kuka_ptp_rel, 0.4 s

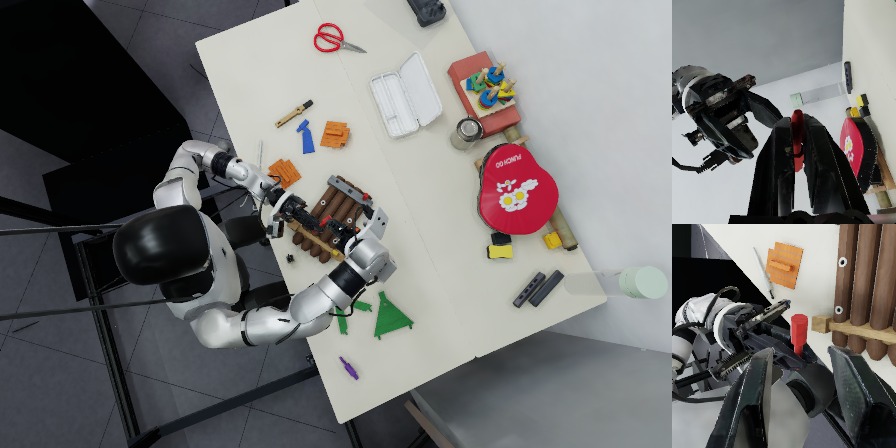R joints -116 -35 101 50 93 84 75, 293 -20 211, -24 71 -66, 37 -56 -74, 33. L joints -16 52 -29 -33 59 -11 -3, 258 -3 176, 51 -86 -1, 26 16 -95, 6. Camera 240 -160 1040, 7 17 -98, 93 -37 0

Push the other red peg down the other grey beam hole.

R: PTP_REL {A1 -0.05, A2 0.19, A3 0.18, A4 0.16, A5 -0.14, A6 0.17, A7 0.24}
R: GRIP(34.5)
L: PTP_REL {A1 -0.25, A2 0.19, A3 -0.01, A4 0.10, A5 -0.25, A6 0.04, A7 0.11}
L: GRIP(0.0)
